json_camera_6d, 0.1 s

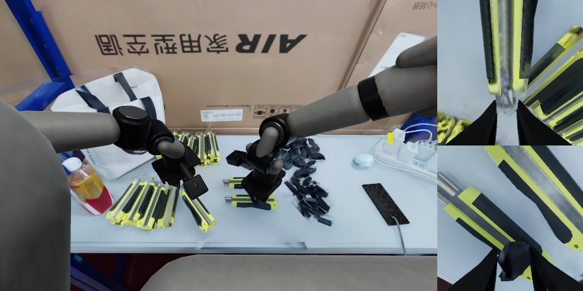R 109 140 588, -2 71 71, 69 -50 52, 32. L -101 102 579, 0 70 72, -81 42 -40, 18. Base. Camera 550, 1 -70 -72
{"right": {"position": [0.109, 0.140, 0.588], "rotation": [-0.719, -0.499, 0.484, 0.695, -0.500, 0.517], "gripper": 0.032}, "left": {"position": [-0.101, 0.102, 0.579], "rotation": [0.580, 0.585, -0.567, -0.815, 0.416, -0.404], "gripper": 0.018}, "base": [0.000, 0.000, 0.000]}

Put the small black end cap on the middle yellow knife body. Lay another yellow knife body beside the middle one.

{"right": {"position": [0.109, 0.142, 0.590], "rotation": [-0.714, -0.502, 0.488, 0.700, -0.502, 0.508], "gripper": 0.000}, "left": {"position": [-0.099, 0.105, 0.576], "rotation": [0.606, 0.570, -0.555, -0.795, 0.433, -0.424], "gripper": 0.000}, "base": [0.000, 0.000, -0.001]}
